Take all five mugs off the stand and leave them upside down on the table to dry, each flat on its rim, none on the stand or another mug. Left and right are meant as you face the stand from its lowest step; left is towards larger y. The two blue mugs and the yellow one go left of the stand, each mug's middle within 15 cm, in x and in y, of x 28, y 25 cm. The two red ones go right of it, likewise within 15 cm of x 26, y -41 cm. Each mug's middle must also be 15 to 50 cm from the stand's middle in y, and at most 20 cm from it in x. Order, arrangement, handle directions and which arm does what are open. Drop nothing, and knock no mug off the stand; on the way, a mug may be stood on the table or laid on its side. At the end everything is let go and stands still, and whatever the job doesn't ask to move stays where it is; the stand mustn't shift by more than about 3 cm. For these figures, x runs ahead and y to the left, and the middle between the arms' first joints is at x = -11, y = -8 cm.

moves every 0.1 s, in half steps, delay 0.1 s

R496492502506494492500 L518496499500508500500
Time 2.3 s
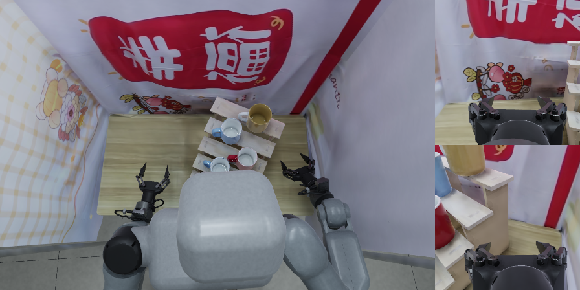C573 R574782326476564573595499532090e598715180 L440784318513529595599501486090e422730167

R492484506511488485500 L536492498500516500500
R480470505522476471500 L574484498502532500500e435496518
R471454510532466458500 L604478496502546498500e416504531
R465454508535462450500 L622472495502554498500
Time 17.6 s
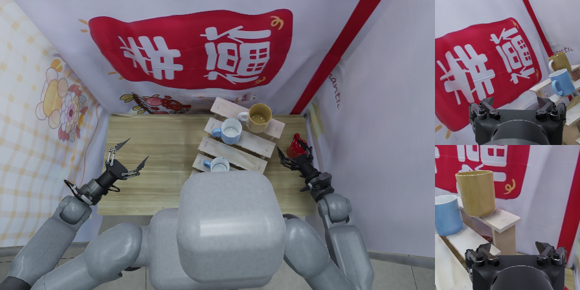C573 R564760337461536585591501541088e601717184 L432740323567504574566543439089e368682199

R440412505545484523500
R439420511543486522500
R443428515539486520500
R450456525525490513500
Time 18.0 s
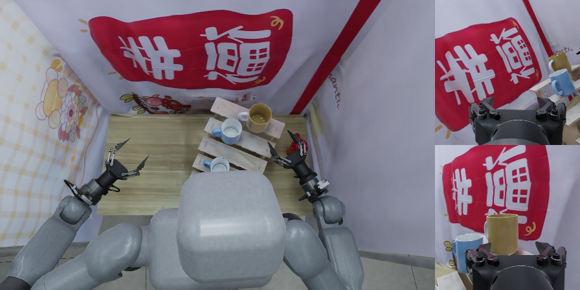C573 R552743337448502585586501552088e598726185 L432740323567504574566543439089e368682199

R460486536514496509500
R472498532508498504500
R485502525
R495502514
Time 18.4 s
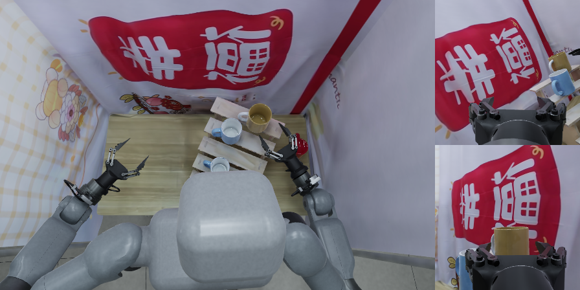C573 R545742343446495584584500554088e599734190 L432740323567504574566543439089e368682199

R500500506
hold
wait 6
Le507522482
Le514540469
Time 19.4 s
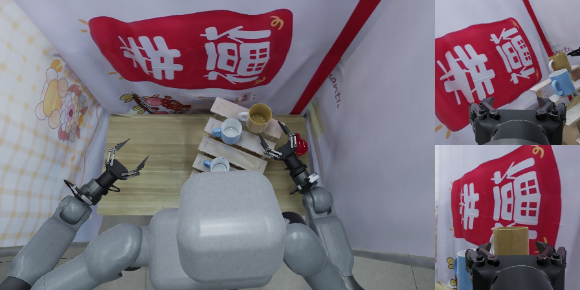C573 R545742343446495584584500554088e600735191 L432741323567504574565543438089e369684197

L500496502
L500496502
hold
hold
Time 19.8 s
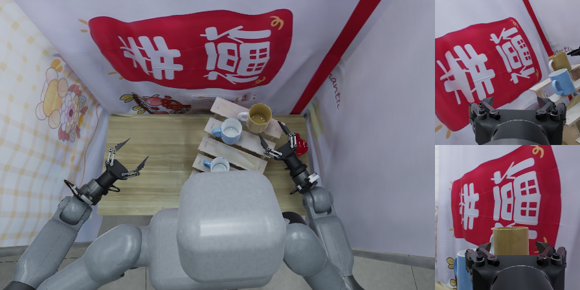C573 R546742344447495585585500553088e600736193 L432741323567504574566544439089e370687195

R492498508
R485498517
R472492526
R466490534 Le511528483
R464488538 Le513534477
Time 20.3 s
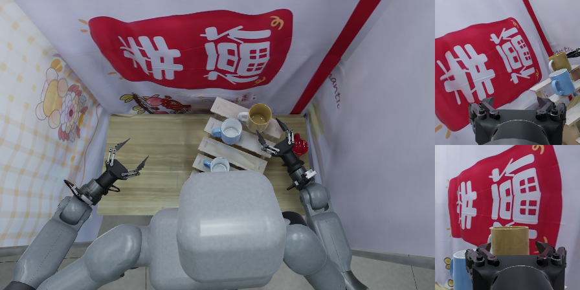C573 R541742350447496585585501553088e602741198 L432741323567504574566543438089e371689194

R464488540 L500496502
R472490532
R479492523
R489496511500498500481 Le513528483
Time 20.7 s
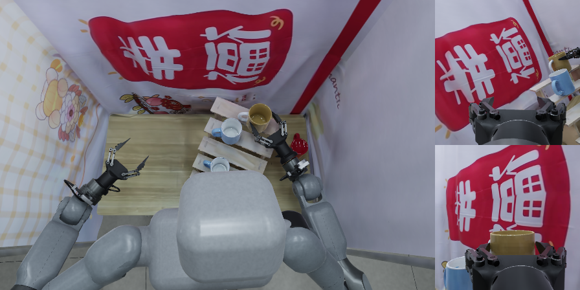C573 R537741356447495585585500553088e604745204 L432741323567504574566543439089e372693192

R496498504500498500481 Le515536479
R498500500500500500486 L512502503504502498500
R500500500500500500486 L526510505504504496500
R500492498500500500486 L558530509506508492500
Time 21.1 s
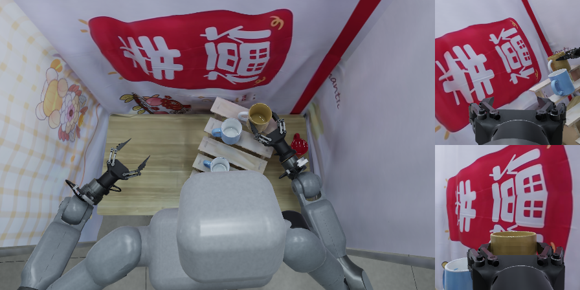C573 R536740356446495584584501554084e604746206 L436743324568501573565544439089e371700195

R500484498 L582544511511512489500e460560570
R502474496500500502490 L576542506509512488500e468562564
R504466494502500504490 L556532509506508492500
R504460494502500504490 L552528507506508492500
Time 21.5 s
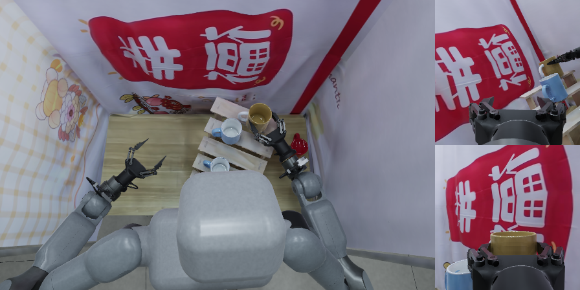C573 R536738356446496584584503554084e604746205 L449750326572493569564544437089e365708205

R504462494502500504490 L554528507506508492500
R500462492499498512490 L552532507504508494500e498562540
R499468490495496520490 L552530505506508492500e526596501
R499468488495496524490 L550526509506506492500
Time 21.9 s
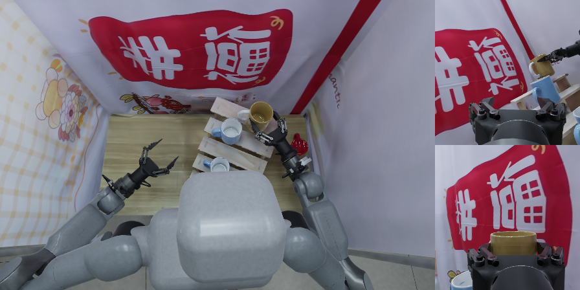C573 R536733354445494583582513555084e604745204 L460756328576486564563543435089e365720214

R499468490495496524490 L551526511506506492500
R491470483488492543490 L570522510511508491500e581634481
R485472475480486565490 L586520509513510487500e609652478
R482482473474480573490 L584480503513508483500
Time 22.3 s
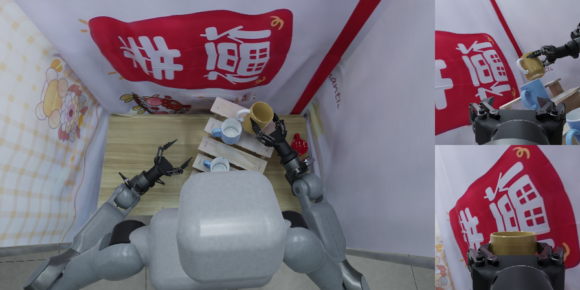C573 R535728351443485581569545557084e601746202 L475761329578476557561543434089e378742212

R483488477472478571490 L578446494513506483500
R483488477474474569490 L579420484513508483500e593570479
R481488477474470571490 L577410480513508483500e604566476
R483492479474470571490 L571402482515504483500
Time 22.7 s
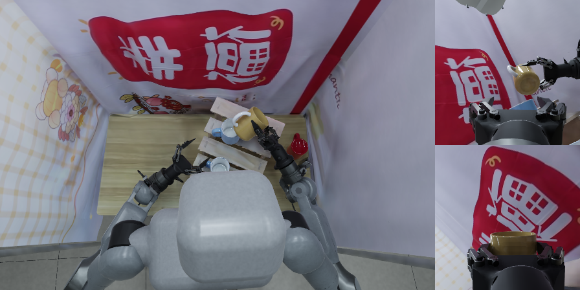C573 R532727347439471574523583551084e597749201 L492748327578462550563541434089e399760209

R483490479476470571490 L571402480515504483500
R483492479474470571490 L569422482513506485500e641552484
R485492479474470569490 L563442492511506487500e645542490
R485490481478472561490 L546482509505502490500
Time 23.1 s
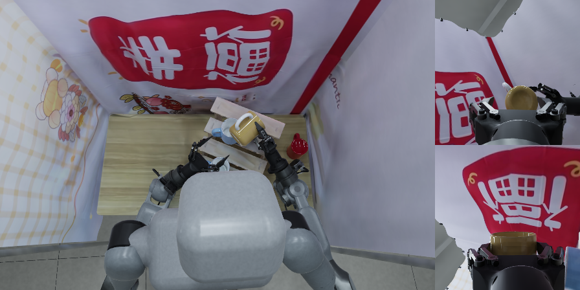C573 R529727342443453568462588529084e595752202 L509731324575449542565540435089e424771207

R487492485481476555490 L535514516
R491492489488484537490e517496513 L525526511
R492494492493492522490e525490513 L516518509
R494494494497494510490 L506512504
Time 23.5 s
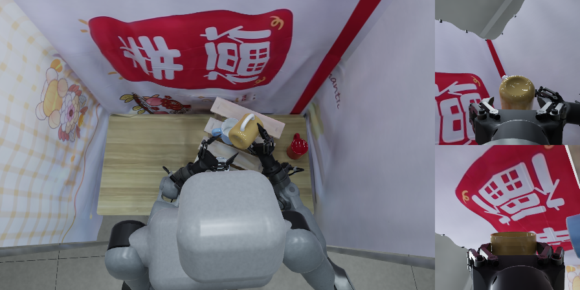C573 R528727341449446567441579517084e595752203 L513735326574448543565539435089e435773207

R496492496 L502504502
R500492498
R500492498
R500492498
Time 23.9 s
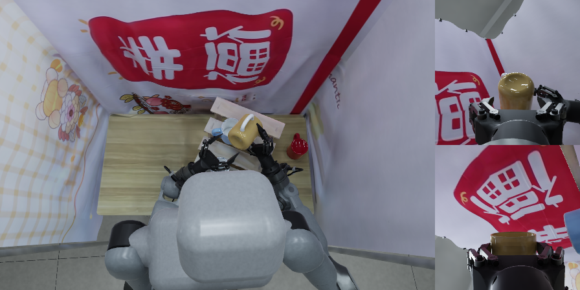C573 R527727341449446567439578516084e597752204 L513735326574448543565539435089e436773208

R500490498
R500490498
R500492496
R500492496
R498492498
R498494498
R500494498
R500494498
R500494498
R490498491
R481500485
R471510478
R465518474
R463526474
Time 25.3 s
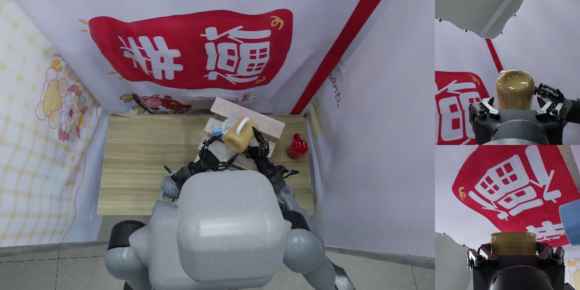C573 R522729337448445566440578517084e594753202 L513735326574448543565539435089e436773208

R463530476
R471524482
R481518487
R492508494e475506487 L500500500500500500480
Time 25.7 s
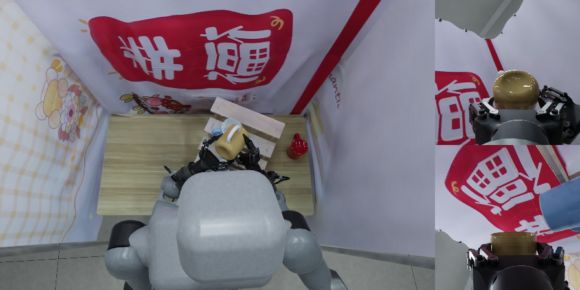C573 R516734333448445566439578517084e590754200 L513735326574448543565539435089e436773208

R498504498e481504489 L500500500500500500480
L500500500500500500486
L500500500500500500486
L500500500500500500486
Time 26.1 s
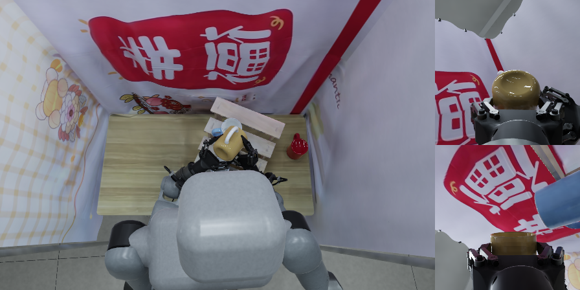C573 R515734333449445566439577516084e587754199 L514735326574448542565540435084e436773208

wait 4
R502500502500502500514 L498498500
R502502502500502500507 L498496500
R502502500500500500505 L498496500
R500504500 L498494500
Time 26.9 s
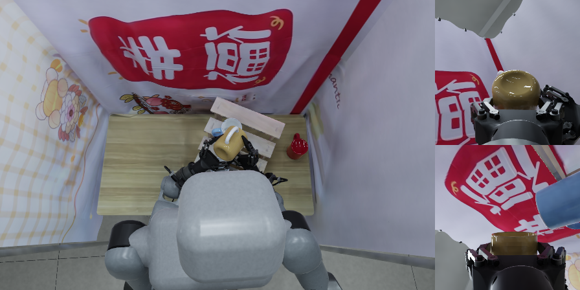C573 R515734333449445566439577517089e587754199 L514735326574449543565540435084e436773207

R504510498 L494492492
R508512494 L489490485
R519524489e501488486 L469488476498498500490
R527530482e505482484 L454486471496496500490
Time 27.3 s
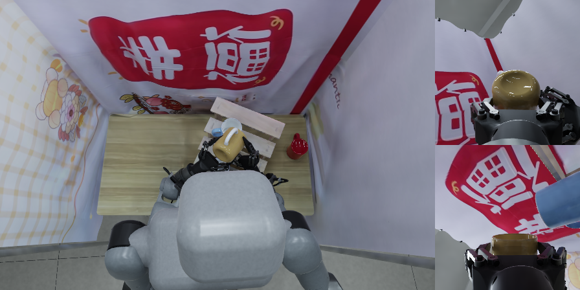C573 R516735331448445565438577516089e588753198 L511735323575449543565539435085e433771204

R533536484503506490500 L426504490486490505490
R531536486505510480500 L407524511477484509490
R522536493508514466500 L397534520473480510490
R516530499513516455500e519478491 L392538528469478512490
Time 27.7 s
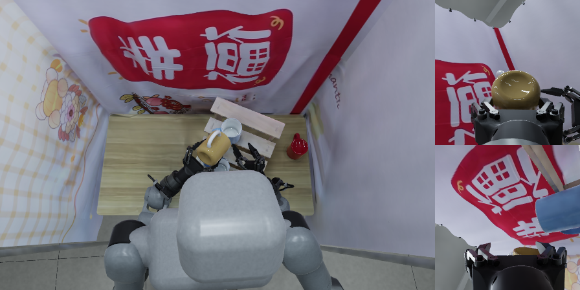C573 R522741328445449566451584524089e589749195 L493740324572461558569533436085e425763194

R512524505517518449500e513482491 L390542530467478512490
R508520504519518447500 L390540528469478512490
R510520507519520447500 L390540530469480514490
R510520507519520447500 L390540530469480514490
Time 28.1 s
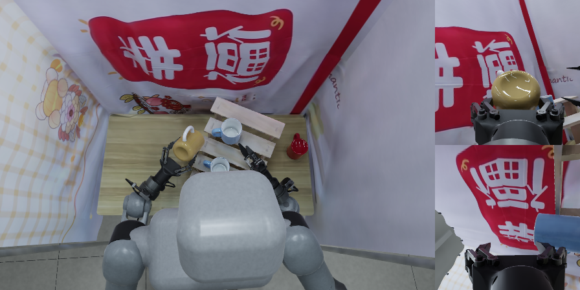C573 R523744328437462568490590541089e591745192 L470751330564486576577523440085e417755186

R510520507519520447500 L392538530469478512490
R510518507519520447500 L392540530469478512490
R510518507521516447500 L394542530469480512490e452478505
R510518507523514447500 L396546530469480512490e449484513
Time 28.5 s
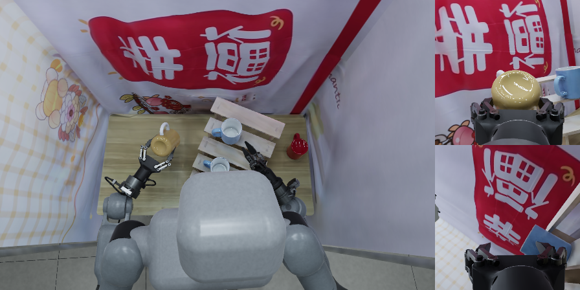C573 R524748330434478572536575555089e591741189 L444763337549515586585516449085e409750186

R510520507525510445500e502492496 L406562527471480508490
R508518504525506445500 L414574527474478505490
R512516509525506445500 L420586526472476500490
R510516507525504445500 L423588524474476501490
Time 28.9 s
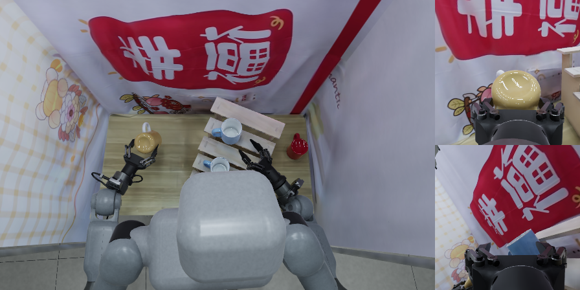C573 R525751330431492572563542565089e593739189 L426780341533535588592509462085e404751190

R508516506525502447500 L427592524474478499490e482516531
R508516508525502449500 L427592524474478499490e478518539
R499512514520502457500 L427594524474478501490
R493510518516502467500 L429594524474478499490
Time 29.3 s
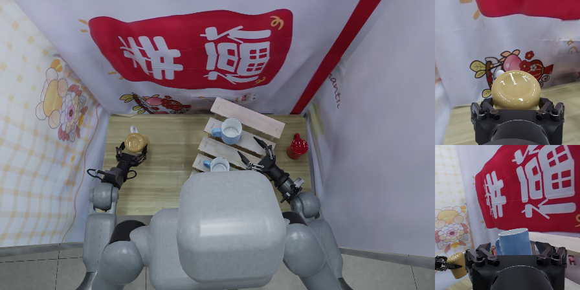C573 R526755332432503573573511568089e595739190 L412797345520550584597503475085e401755196

R485502523511502481500 L443590521480482499490
R478498527506500492500 L457588518484486499490e478510537
R475498519 L480578507490494499490e477500525
R481500513 L494562502
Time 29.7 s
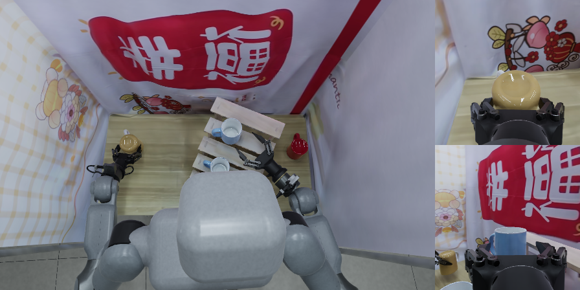C573 R523754337433506574574499567089e596742193 L403816348512560579599500485085e399759203

R488506505 L502544502
R492506500 L502532502
R494506498 L504516504
R494506500 L504510502
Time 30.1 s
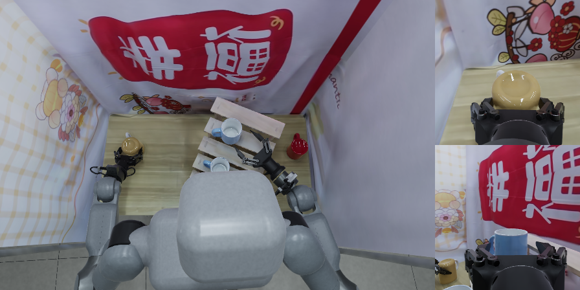C573 R522754337433506574574499568089e596743194 L403821348512560579599501485085e399759205

R494506500 L504506500e488492501
R494506498 L504506498e488492501
R496506498 L504506496
R496506498 L504504496
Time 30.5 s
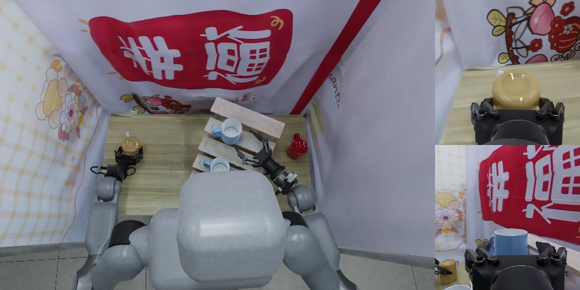C573 R522754337433506574574499568089e596743195 L403822349512560579599501485085e398759205

R496506498 L504504496
R496506498 L504506496
R496506498 L502506496
R496506498 L502504496
R496504500 L504504496
L504506496
